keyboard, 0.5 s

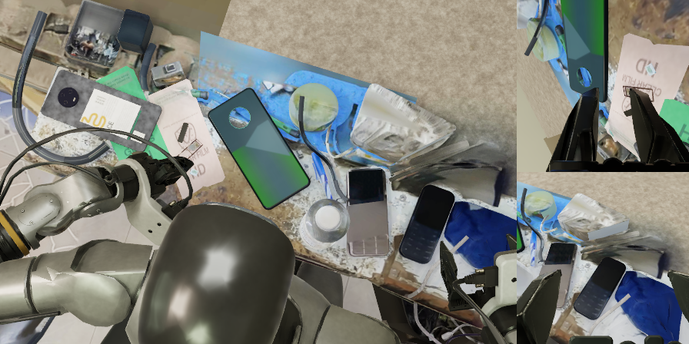R 277 815 59, -11 57 81, 99 2 12, 82. L -109 906 176, 61 72 32, -62 69 -37, 21. Camera 983, 0 98 19, 100 0 0

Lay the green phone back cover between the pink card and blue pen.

L> a3 r3 s1
